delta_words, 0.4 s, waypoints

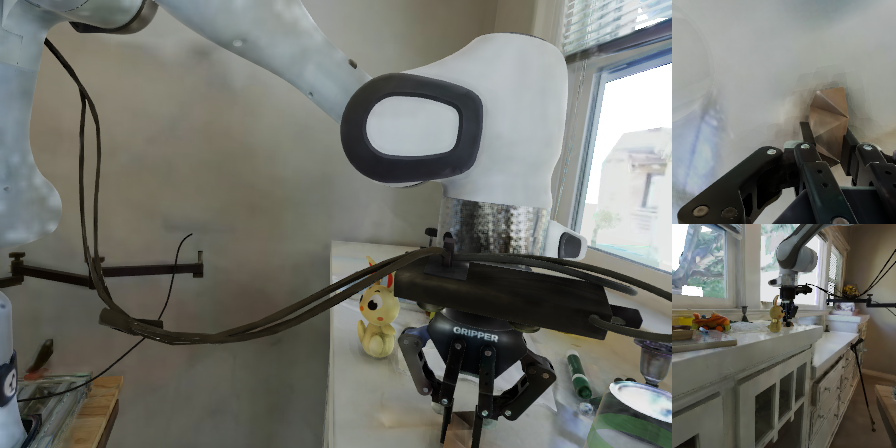R 138 235 335, 0 100 0, -93 0 38, 22. Camera 248, 1 14 99, 100 -8 0

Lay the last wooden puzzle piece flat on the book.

R up 90 away 20 cw 1 close 22
